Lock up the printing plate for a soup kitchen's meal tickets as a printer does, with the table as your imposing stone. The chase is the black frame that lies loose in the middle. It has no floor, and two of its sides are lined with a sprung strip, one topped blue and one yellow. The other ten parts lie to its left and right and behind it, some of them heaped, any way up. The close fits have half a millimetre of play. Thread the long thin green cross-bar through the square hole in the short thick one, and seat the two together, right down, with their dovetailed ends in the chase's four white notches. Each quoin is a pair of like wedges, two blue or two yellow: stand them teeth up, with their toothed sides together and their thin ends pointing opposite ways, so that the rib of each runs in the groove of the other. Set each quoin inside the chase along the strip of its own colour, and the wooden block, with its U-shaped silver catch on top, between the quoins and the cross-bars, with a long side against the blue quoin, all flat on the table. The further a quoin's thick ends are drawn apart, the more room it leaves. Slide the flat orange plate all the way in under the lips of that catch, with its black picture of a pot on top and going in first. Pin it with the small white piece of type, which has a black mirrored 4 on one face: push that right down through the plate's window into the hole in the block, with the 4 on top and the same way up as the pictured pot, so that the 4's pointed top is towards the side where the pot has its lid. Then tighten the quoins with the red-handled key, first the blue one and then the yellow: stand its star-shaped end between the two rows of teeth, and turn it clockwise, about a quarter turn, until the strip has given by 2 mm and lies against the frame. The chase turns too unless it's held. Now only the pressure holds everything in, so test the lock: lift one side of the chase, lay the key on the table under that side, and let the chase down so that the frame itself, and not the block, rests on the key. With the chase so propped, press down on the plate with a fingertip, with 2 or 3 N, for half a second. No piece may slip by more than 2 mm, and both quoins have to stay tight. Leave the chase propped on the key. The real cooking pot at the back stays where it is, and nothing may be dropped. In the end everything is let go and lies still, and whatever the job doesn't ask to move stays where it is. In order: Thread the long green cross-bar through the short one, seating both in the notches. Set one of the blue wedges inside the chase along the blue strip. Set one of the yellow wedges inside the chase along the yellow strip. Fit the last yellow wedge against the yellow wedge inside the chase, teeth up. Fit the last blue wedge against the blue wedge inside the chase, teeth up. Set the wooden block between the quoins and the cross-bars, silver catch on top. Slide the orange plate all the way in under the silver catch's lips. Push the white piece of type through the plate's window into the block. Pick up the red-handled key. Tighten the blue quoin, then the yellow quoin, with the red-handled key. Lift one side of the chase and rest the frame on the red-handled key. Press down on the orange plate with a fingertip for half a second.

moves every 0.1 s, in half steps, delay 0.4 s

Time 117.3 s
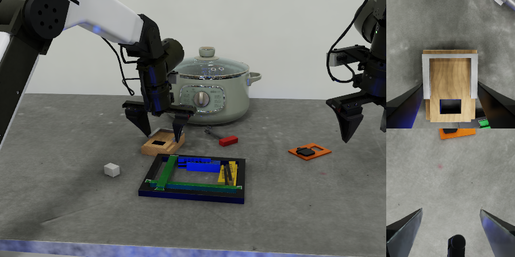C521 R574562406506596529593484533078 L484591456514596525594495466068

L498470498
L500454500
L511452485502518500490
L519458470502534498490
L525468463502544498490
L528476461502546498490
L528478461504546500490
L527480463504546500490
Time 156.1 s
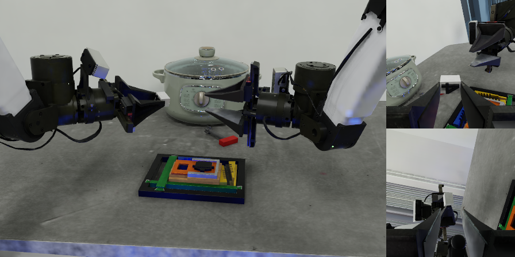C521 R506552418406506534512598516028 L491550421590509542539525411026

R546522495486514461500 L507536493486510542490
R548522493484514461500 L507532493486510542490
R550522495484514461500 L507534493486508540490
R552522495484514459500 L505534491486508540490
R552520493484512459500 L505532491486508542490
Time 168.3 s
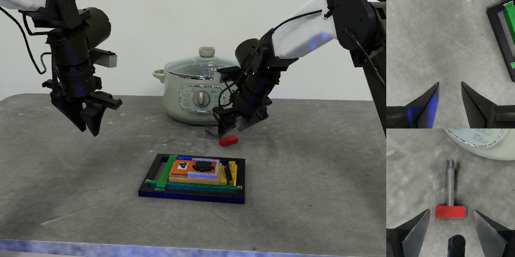C521 R520583460472583547582495557057 L453572421511596527586505449026

R500500502500500502478 L570482479509536473500
R500498502500500502478 L570484479511536473500
R500498502500500500488 L572484479511536473500
R502500502500500500491 L572484481511536471500
R502500502500500500491 L572484481511538471500
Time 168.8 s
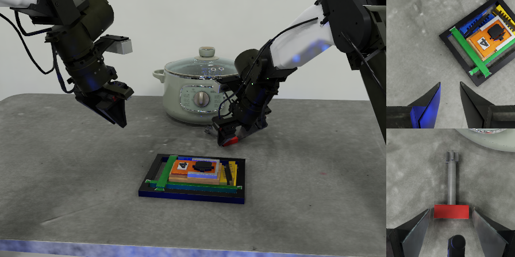C521 R520588460472584547582495558052 L471566416538588528569493428024

R500500500500500500490 L570484479513538471500
R500492500 L570484477513538471500
R500484500 L570486477511536473500
R500468500 L570488477511536473500
R500454502 L570488477511536471500
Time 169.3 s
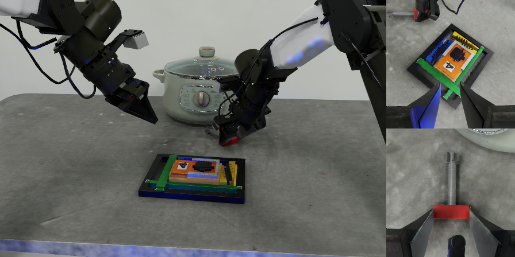C521 R520588460471583547582495558046 L488561411563575522545487412024

R504446476500490496490 L562490478512534475500
R507450449497480490490 L556492480512530477500
R508460435495474488490 L546494481510526479500
R505466431495472488490 L544498482508526481500
R505464427495470488490 L546498481508526481500
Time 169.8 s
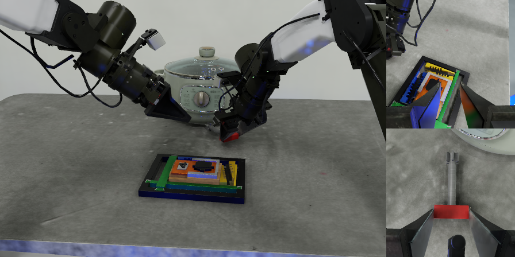C521 R520583459472584546581495558046 L505557405581558508518488402024

R505462433495472488490 L544500482508526481500
R505462431495472488490 L535498485506520483500
R507466427493472489490 L527498487505516487500
R507466429493472489490 L521500488505514489500
R507466431493472489490 L513502491503510494500
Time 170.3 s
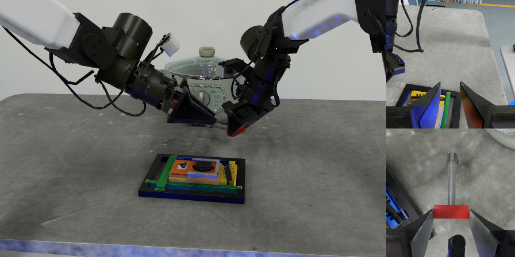C521 R522574445472589537568491573046 L516555400589545495498494400024

R509464427493472489490 L507500493502506496500
R509466429493472489490 L503502494
R511466429493472487490 L501502494
R511466427493472487490 L501502494
R511466429493474487490 L501504494
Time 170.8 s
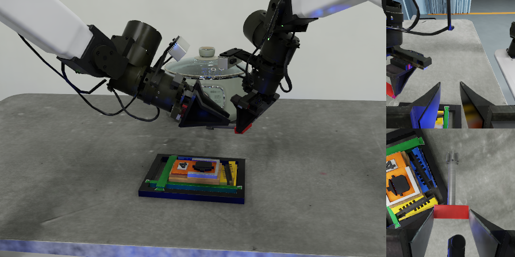C521 R524567430473593526550490586046 L521554398592538489489498401024

R511466433495474488490 L499504494
R512470439495476488490 L500502496
R511474447495480490490
R510480455495484492490
R506480463497488494490
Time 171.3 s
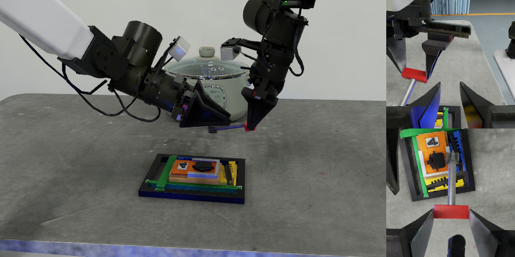C521 R525559414478596516530491595046 L521554398592538488488498401024

R505482469497490494490
R505486473498492496490
R506486477498492496490
R506486479498492496490
R504488478498494496490
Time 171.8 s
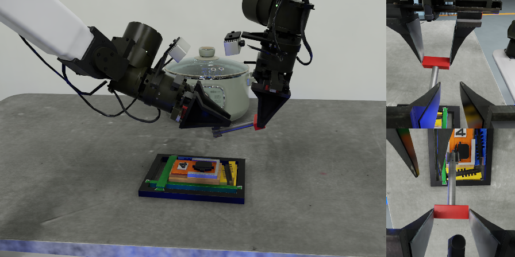C521 R526555404482598510516493598046 L521554397592538487487498401024

R504488478498494498490
R504488481
R503492488
R501494490
R501494492
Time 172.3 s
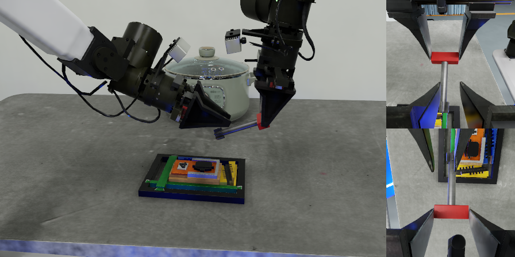C521 R527553401484598507511494599046 L521554397592538487487498401024

R501494492
R501494492
R501496494
R500498496
hold
hold
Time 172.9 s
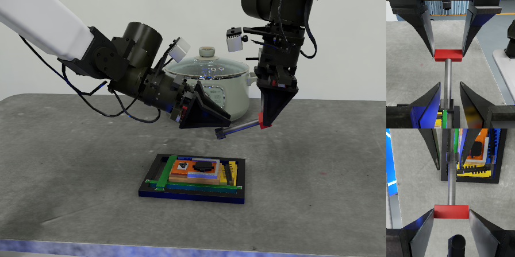C521 R527552399484599507510495599046 L521555397592538487487498401024

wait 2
L508504499
L514506501
L518510502
L519508504
L519506504
L517506506500498500500
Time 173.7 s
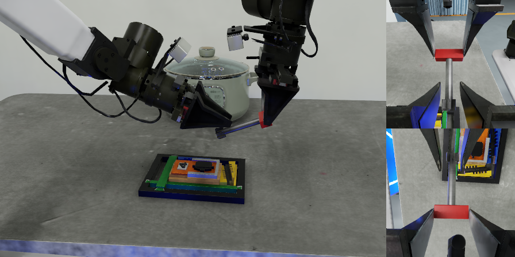C521 R527552399484599507509495599046 L522555397592537487486498401024

L513504507
L513504507
L515504505
L515506505
L509504507
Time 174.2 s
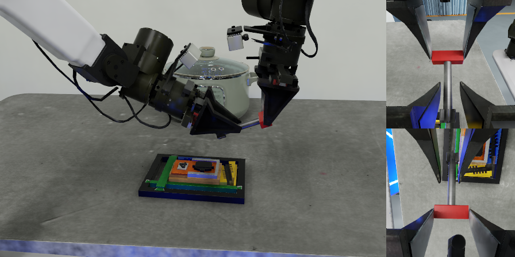C521 R527552399484599507509495599046 L526557396592537486485498401024

L503502508
L501500506500498500481
L501500506500498500481
L501500506500500500493
L500500504500500500495
